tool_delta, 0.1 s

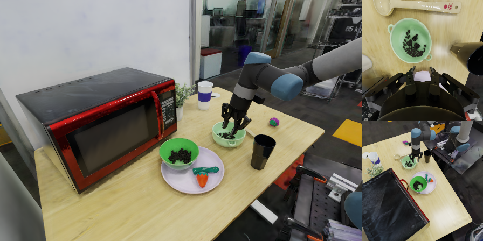R 199 436 617, -19 98 1, 54 12 -84, 40. Camera 561, 0 54 84, 100 0 0

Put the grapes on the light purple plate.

R605488492499515473508
